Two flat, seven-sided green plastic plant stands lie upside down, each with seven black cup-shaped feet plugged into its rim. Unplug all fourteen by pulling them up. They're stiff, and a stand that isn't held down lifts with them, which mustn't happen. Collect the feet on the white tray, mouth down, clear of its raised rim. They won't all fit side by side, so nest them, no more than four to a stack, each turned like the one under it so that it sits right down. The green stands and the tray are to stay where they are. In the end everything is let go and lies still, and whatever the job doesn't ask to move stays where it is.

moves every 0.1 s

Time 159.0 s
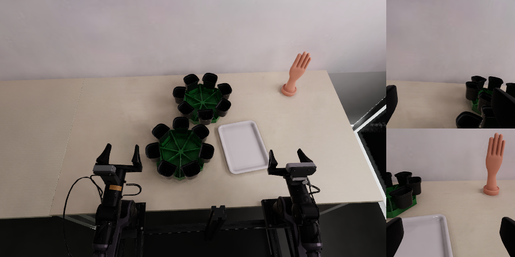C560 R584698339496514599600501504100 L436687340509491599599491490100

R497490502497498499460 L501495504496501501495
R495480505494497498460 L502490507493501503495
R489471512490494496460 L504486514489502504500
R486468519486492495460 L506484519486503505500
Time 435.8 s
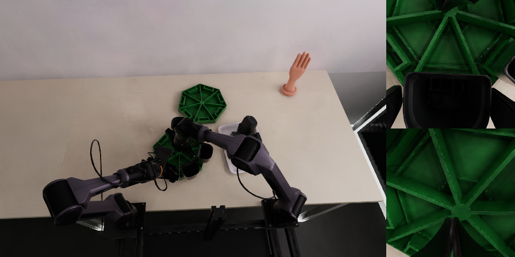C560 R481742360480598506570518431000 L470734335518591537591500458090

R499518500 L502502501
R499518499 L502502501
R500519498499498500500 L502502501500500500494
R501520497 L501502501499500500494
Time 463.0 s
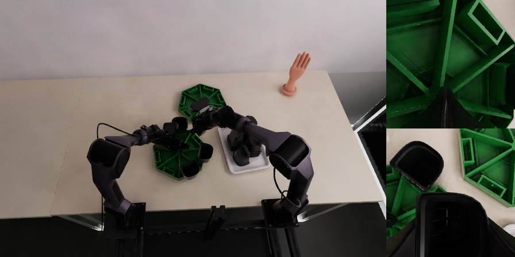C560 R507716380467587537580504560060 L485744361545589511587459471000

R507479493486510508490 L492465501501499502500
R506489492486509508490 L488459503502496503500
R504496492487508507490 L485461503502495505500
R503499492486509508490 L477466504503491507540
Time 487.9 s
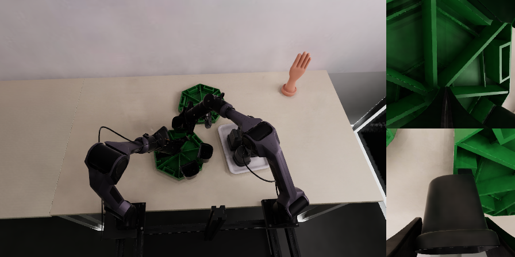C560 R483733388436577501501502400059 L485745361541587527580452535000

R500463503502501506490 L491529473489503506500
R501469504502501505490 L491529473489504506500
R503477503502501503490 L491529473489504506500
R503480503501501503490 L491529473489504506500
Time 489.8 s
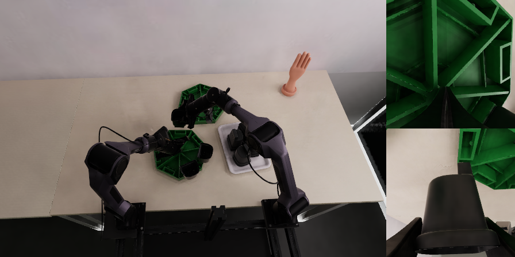C560 R483719389430571504500506400059 L484745361540588527581453536000

R506493498507492499490 L494495496499501503500
R510492497511487499490 L495483500501501502500
R513492496514485499490 L495470501501500501500
R514494495514484500490 L495460504501498501500
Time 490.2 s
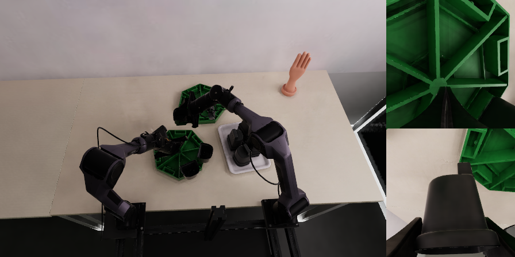C560 R485715389429571504512517402059 L483740360539589525582454536000

R511498495512487500490 L495462505
R509498495511487500490 L490462506500495502540
R509498494511487500490 L486462507499493503540
R509498495511487500490 L484463508499492503540
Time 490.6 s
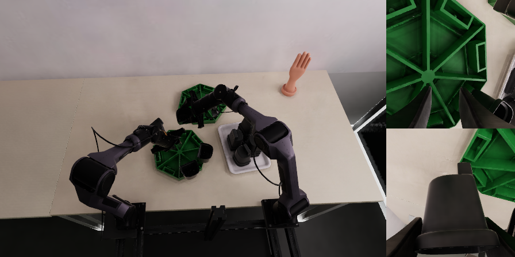C560 R488714387428570502526529408059 L480727361536589527580456541038

R510498494512487500490 L482462508497490501531
R511498494513486500490 L481461508496489499517
R509498494511488500490 L483465507495490498506
R510497494513486501490 L489468505493491495500
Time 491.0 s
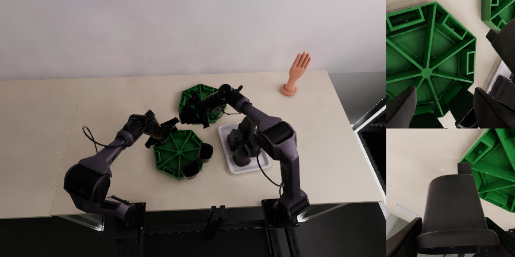C560 R491712386427569501538541417059 L475715364535590526574457551062

R512497493515485501490 L493469503491492491500
R513497492517483502490 L501472502490495487500
R513496491518482502490 L508476501490498485500
R512496491518482502490 L513481501492501484500
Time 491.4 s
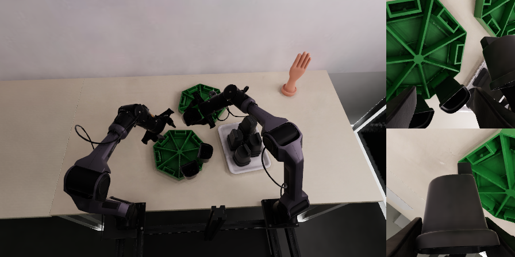C560 R495709383425567500550556434059 L475706364545587519565453560062

R512496490518482502490 L515486502492502483500
R512496490519482502490 L516489503494503483500
R512496490519482502490 L517489505495503483500
R512496490519483502490 L517490506496503483500
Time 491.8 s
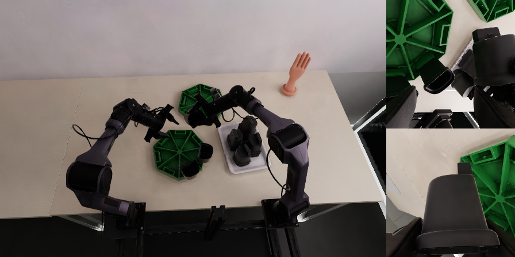C560 R498707381424565499558567454059 L479703365559580512558447563062

R512496489519483502490 L517490507497503483500
R512497489519483503490 L516490508498503484500
R512497489520483503490 L516490509498502484500
R511497489520484503490 L515490511499501484500
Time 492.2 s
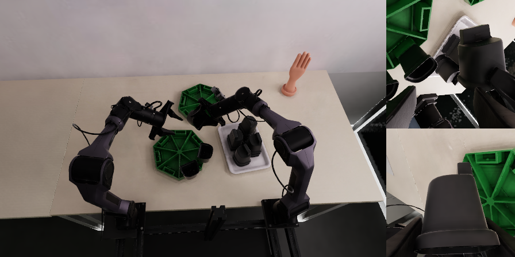C560 R502705378422562499561576480059 L483700367573568509549440563062

R511497489520484503490 L514491513500500484500
R511496488520484503490 L513492513501500485500
R511496488520484503490 L513493513501500486500
R510497488520484503490 L514496512500500487500
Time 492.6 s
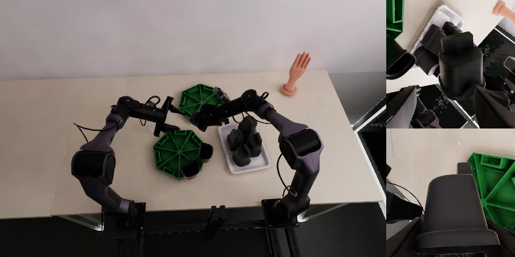C560 R506702374419559499559580511059 L488697372584554510536431563062

R510497488520485504490 L515498511500499488500
R510497488521485504490 L516500510500499490500
R510497488520486503490 L516502508500499492500
R507499491514490502490 L512503506500499496500
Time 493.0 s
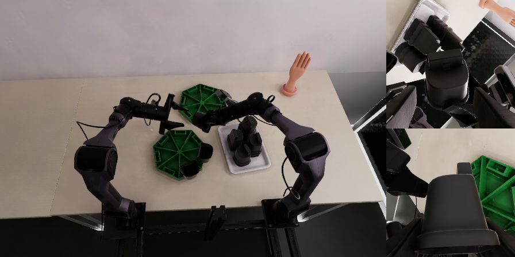C560 R509700371417556499552577537059 L492696375589544512528427563062

R505500492512491502490 L510504503
R505500492511492502490 L508504502
R506500492512491502490 L507505501
R505500493510493502490 L506504501499501499500
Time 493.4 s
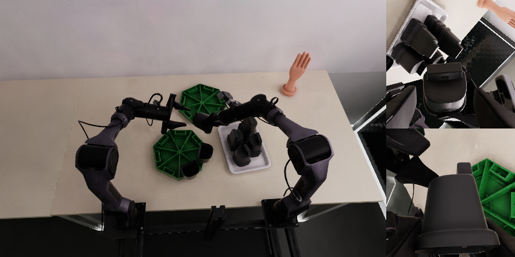C560 R511699369416554499547573550059 L493697376589544513527427563062

R504500493510493502490 L506504501
R504500492510493502490 L506503501
R504500493509494501490 L506502500
R503501495506496501490 L505502500
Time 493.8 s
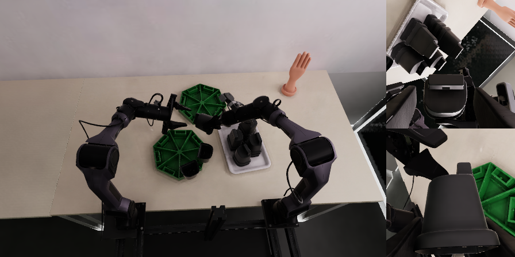C560 R512698367415553499542568560059 L494697376589543512527427563062

R502502497503497500490 L505502500
R501503498 L504502500
R500503498 L504502500
R500503498 L503501501
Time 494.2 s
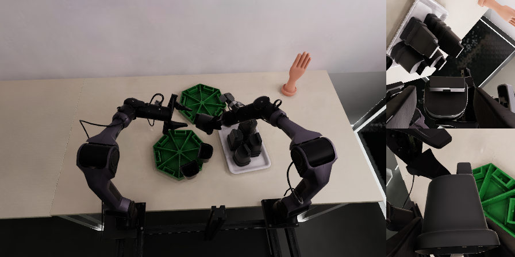C560 R512698367415553499541567562059 L495698376590543511527427563062

R500503499 L502501501
R500503499
R500503499
R500503499
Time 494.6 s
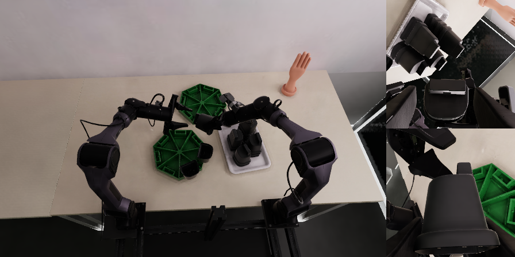C560 R512698366415553499540567563059 L495698376590543511527427563062

R500503499
R500502500
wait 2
R500501500 L504501501
L509502502501499500500
L514505502
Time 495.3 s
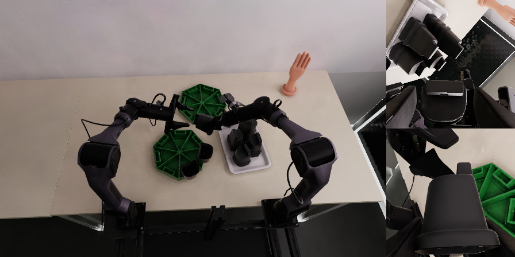C560 R512698366415553499540567563059 L497698376590543512527427563062

L517507502
L516508502
L515509502
L511506501500499501495
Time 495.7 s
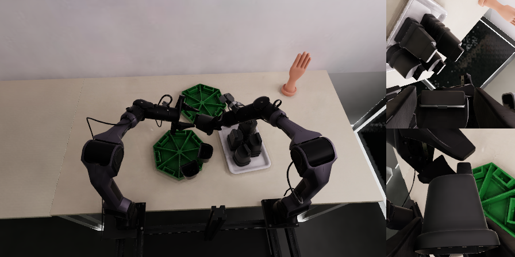C560 R512698366415553499540567563059 L502701377589543512527427563061

L507504501500499501495
L503502501500500501468
L501501500500500500470
L500501500500500500484
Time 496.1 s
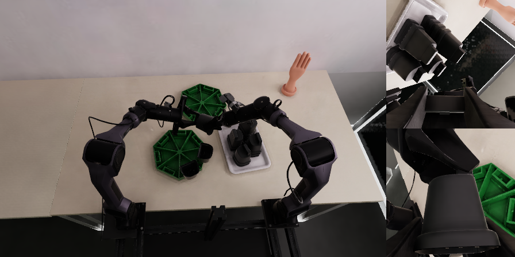C560 R512698367415553499540567563059 L504702377589544513527427562039

L500499500500500500489
L500500500500500500489
L500499500500500500489
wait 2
R500501499499500500531
R500501499499500500531
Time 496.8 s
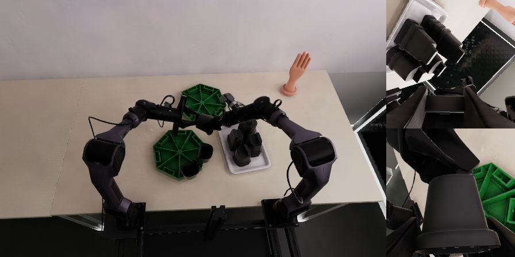C560 R512698366415553499540567562077 L504702377589544513527427562039

R500500499500500500522
hold
hold
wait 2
R507500497 L492501503
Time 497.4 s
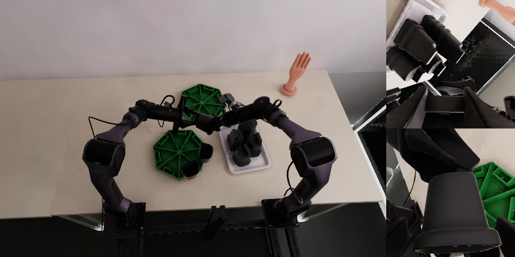C560 R512699366415553498541567562089 L504701377589544513527427562039

R514500493 L484501507
R520492489499502496500 L482500509505504502490
R523483487499503492500 L483500509510508505490
R519475490497507487500 L495498504516512507490
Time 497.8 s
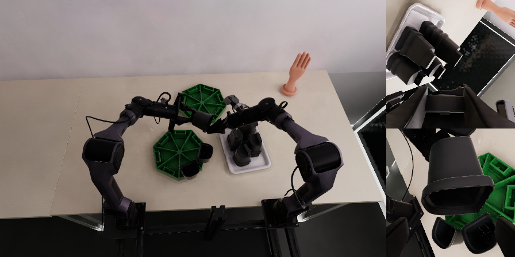C560 R518697362418558498545566560089 L500700381589545513530423557039

R514471494497510484500 L505495500518514508490
R510469498498514484500 L512494498520515508490
R507468498499515485500 L517494495520515508490
R506469498500517487500 L519495494520515509490
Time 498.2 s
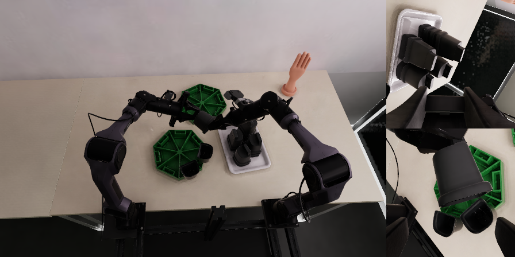C560 R521689361429570505562559551089 L503698381587548510542417537039

R506469499501519489500 L520496495520514509490
R506469499502520492500 L521497495521514509490
R506468498503521494500 L521498495521514509490
R506468499504521496500 L522499495521513510490
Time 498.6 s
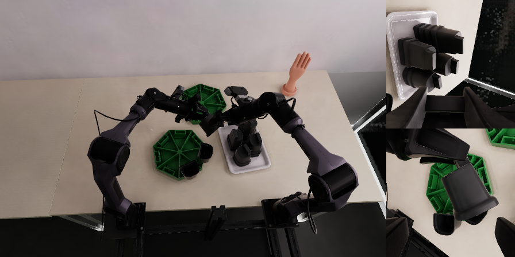C560 R523680359442579519579550535089 L511695378584554507554416507039

R506467499505522498500 L522500494521513510490
R505466500506521501500 L522501494521513510490
R505464500507521502500 L523502494520513511490
R505463500507520504500 L523503494520513511490
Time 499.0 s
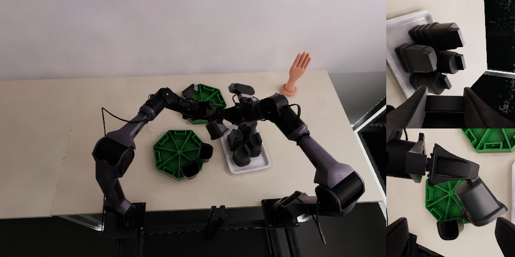C560 R524672357450580533586547518089 L520695374579561507561423480039

R505463500508520506500 L524503493520513511490
R505463500508519508500 L524504493521513511490
R505463500508518509500 L525505493521513511490
R505462500509516510500 L525505493521513510490
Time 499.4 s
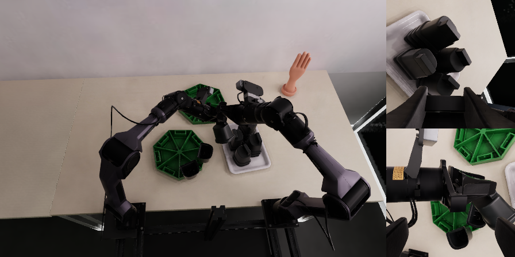C560 R526664356454576546586550503089 L529695370573568508563437456039

R505462499509515511500 L525505493522512510490
R505462499509514512500 L526505493522512510490
R505463499508513512500 L527504492522512510490
R506463499508512513500 L529503492523512509490
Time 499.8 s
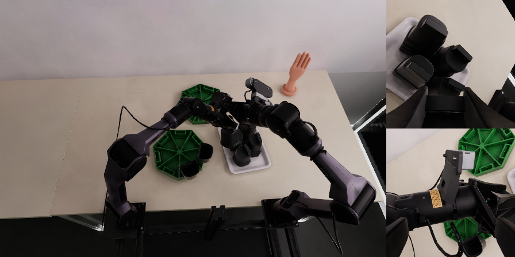C560 R528655354456569557581558493089 L538697366568573513561456434039

R506463499508511513500 L529503491523511508490
R506465499508510513500 L531503491523511507490
R506466500507509512500 L530502490522510506490
R505473500506506509500 L521501495516507504490
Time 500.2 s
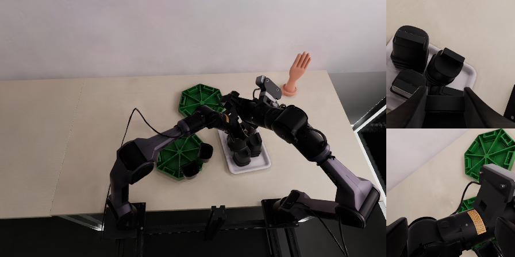C560 R530648354456562565574566487089 L548699361564574521553477418039

R503478500506504507500 L518500496514506502490
R502482500505502505500 L517500497513505502490
R502483500505502505500 L517500496513505501490
R502483501505502505500 L516500496511505501490
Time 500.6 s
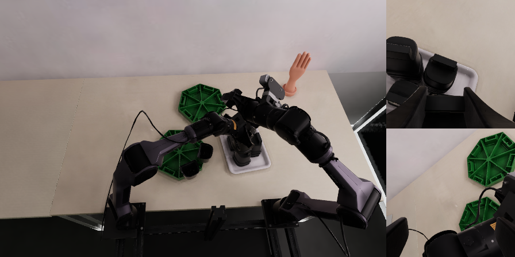C560 R530646353456560567572568486089 L553700358564573525547489413039

R502484501504501505500 L511499499509503500490
R501484501504501505500 L508500501507502500490
R501485500505501504500 L507501501506502500490
R501485500504501504500 L507502500506502500490
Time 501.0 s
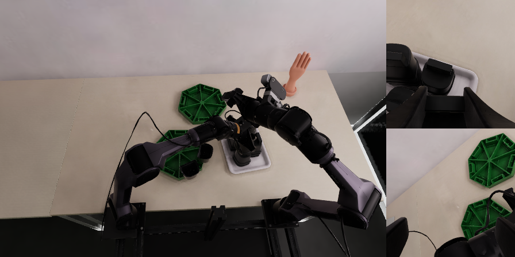C560 R531645353456559568571569486089 L556700356564572527544494411039

R501485500504501504500 L507503500506502500490
R501485500504501504500 L507504500506502499490
R501486500504501504500 L505504500505502499490
R502488500504500504500 L503504501503501500490
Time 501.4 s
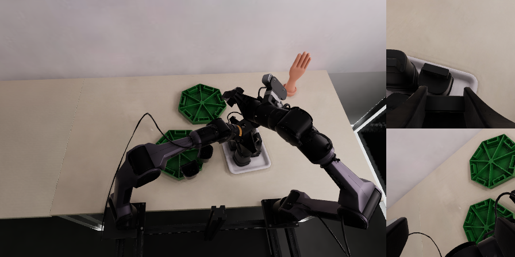C560 R531644353456558569569570485089 L558701356565570528543497410039

R502488501504500503500 L501503502
R501488501504500503500 L500503503
R500490501504500503500 L500501503
R500491501503500502500 L500501503
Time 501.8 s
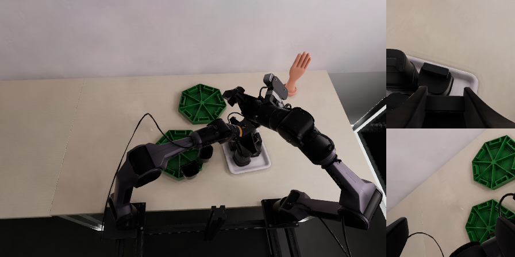C560 R531642353455556570568572487089 L558702356565571528542497409039

R501493500 L500500502
R501496500
hold
hold
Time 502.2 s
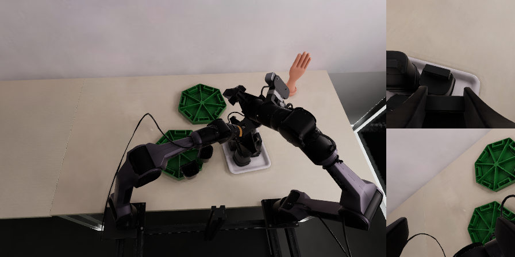C560 R531641353455554571568573488089 L558701356565570529542498409039

hold
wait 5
L500504500
L499507500
L500516499
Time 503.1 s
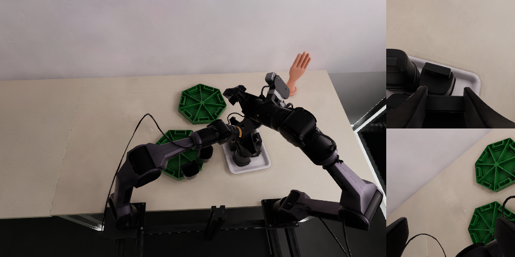C560 R531641353455554571568573488089 L558703356565570529542499409039

L500523500
L501527500
L501527500
L501519501
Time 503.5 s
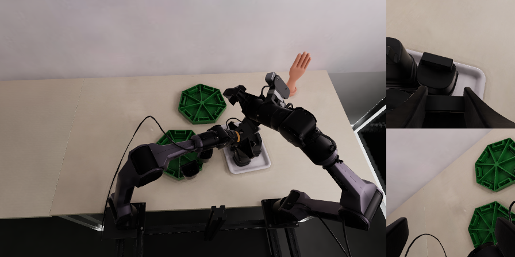C560 R531641353455554571568573488089 L557712356564571529542500409039

L501515500
L501513500
L501513500
L501513500
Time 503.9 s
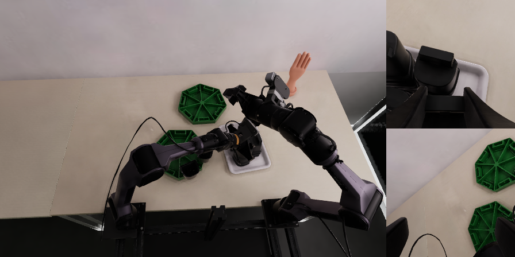C560 R531641353455554571568573488089 L558716356565570530542500409039

L501511500
L501509500
L501506501
L500506500
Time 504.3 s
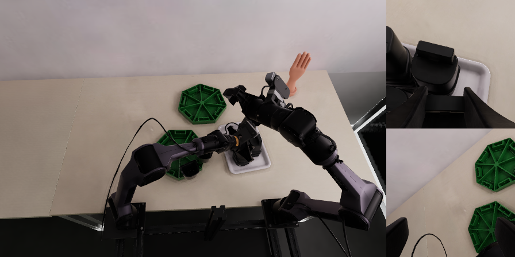C560 R531641353455554571568573488089 L558719356565570530542500409039

L500507500
L500506500
L500504501
hold
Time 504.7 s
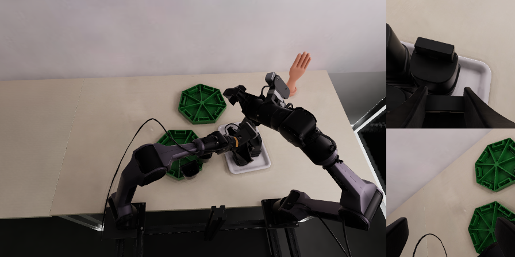C560 R531641353455554571568573488089 L558721356565570530541500409039

hold
hold
L500501501499500499518
L500501501500500499518
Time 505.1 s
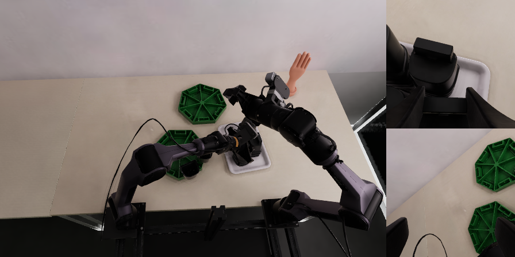C560 R531641353455554571568573488089 L558721356565570529541499409050

L497493500500500500512
L494486498
R497507502499500498500 L489473497
R495513504497500497500 L485461496
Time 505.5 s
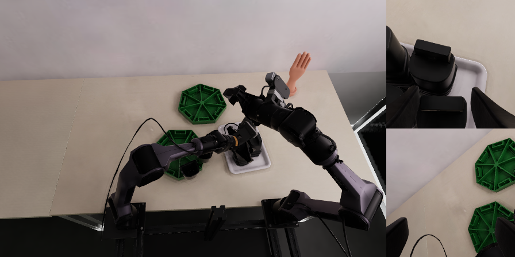C560 R531640353455554571568573488089 L557717355565570528541499409056

R494517505496500496500 L484459496500499500500
R495527506493501493500 L477470509498494501460
R496537506491501490500 L470482521495490502460
R498543506489502488500 L464490529494487503460
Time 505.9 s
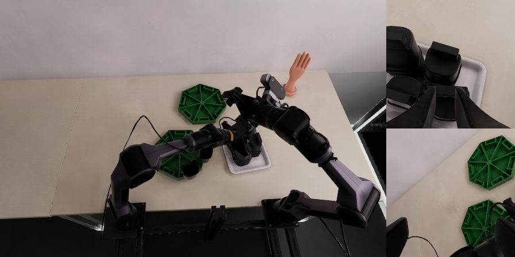C560 R530646354459560568571568484089 L550709357563572530547496412014

R499533504491502491500 L474493522496490503478
R501532504491502491500 L475497521496490502500
R504534504491503491500 L473502524495489502500
R506540504490503489500 L468505528494488503500
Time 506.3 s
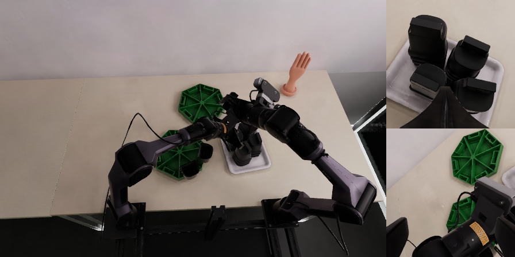C560 R531655355465569564577560477089 L542709365558575533557492418000

R505534504491503491500 L473505523495490503500
R505535506492503491500 L472508520494490503500
R504538508491503491500 L470511521494488502500
R504543509490503489500 L466514524493487503500
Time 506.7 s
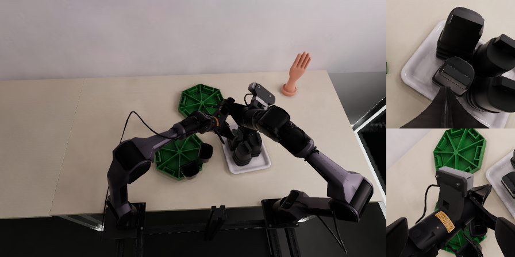C560 R532664356473576559581551471089 L533712373552578536567489426000

R503535507492502491500 L472511518494490503500
R500535505492501491500 L472511517494489502500
R498537504492500491500 L469515518493488502500
R496542505490500490500 L464519519491486503500
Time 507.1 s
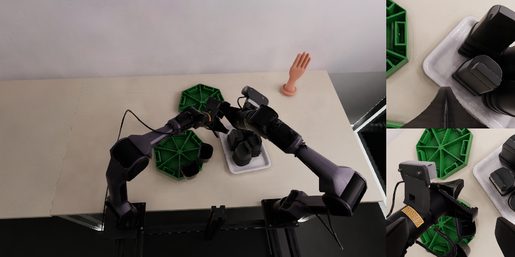C560 R532673358480582553584542466089 L524715380547580537576486436000

R492544503490499489500 L460520521490485503500
R489544502490498489500 L459521518490484503500
R488541499491497490500 L462520515490485502500
R487540497491497490500 L462521513490484501500
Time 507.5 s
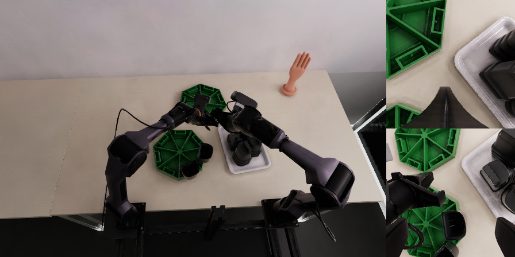C560 R529685359488588546588530464089 L512720387539584537586482452000

R486540496492496490500 L460521512490484501500
R487536496492497491500 L464519509490485501500
R487537495492496490500 L463519507490484501500
R487539495492496490500 L462519505489482500500
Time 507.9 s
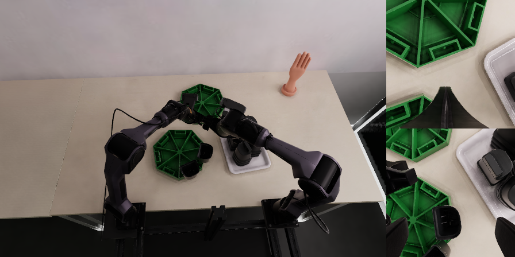C560 R524696358495592538592519466089 L501725391532587536593478469000

R489531495494497492500 L468517503490485500500
R487531495495496493500 L466517500490484500500
R484533495495495493500 L464517498489482499500
R481535496496495494500 L464516493487478497500
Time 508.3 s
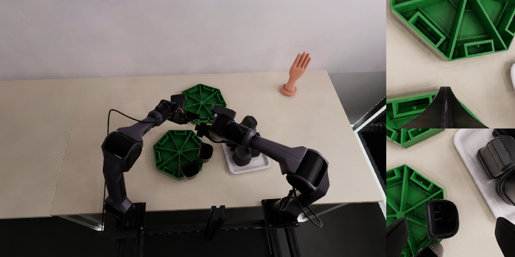C560 R520705356501594533595510469089 L490731392527590533596475489000

R479534498497495496500 L465513490487477496500
R480532498497495497500 L474507483487477495500
R482531498497495497500 L480502478488477494500
R487527498497496497500 L492494469489478493500
